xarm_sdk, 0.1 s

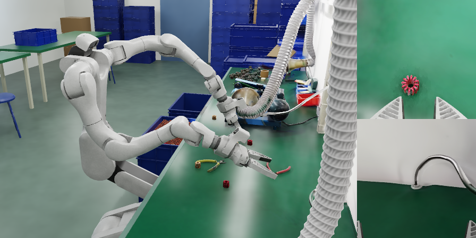R 518 -219 134, 91 3 -42, 2 -100 -2, 119. L 448 282 56, 49 5 -87, 9 -100 0, 36. Base. Camera 279 -1521 805, -10 93 -34, 99 10 0
right.set_servo_cartesian([518.2, -219.0, 133.7, -176.8, -65.1, -1.5])
right.set_gripper_position(840)
left.set_servo_cartesian([448.0, 282.2, 56.2, -179.8, -29.8, 5.3])
left.set_gripper_position(257)
base.move(0.0, 0.0, 0.0)

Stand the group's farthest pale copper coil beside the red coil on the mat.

right.set_servo_cartesian([518.1, -219.0, 133.7, -176.8, -65.2, -1.5])
left.set_servo_cartesian([436.4, 275.7, 56.3, -179.9, -30.0, 3.8])
left.set_gripper_position(265)
